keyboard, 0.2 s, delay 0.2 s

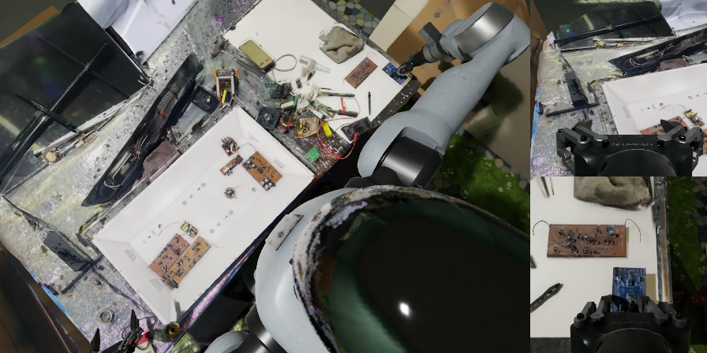R 529 1030 673, -23 95 21, 69 1 72, 38. L -415 853 -209, -38 60 70, 88 -1 48, 102. Camera 1076, 0 97 22, 100 0 0

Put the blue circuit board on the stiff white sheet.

R> f6 w1 x7
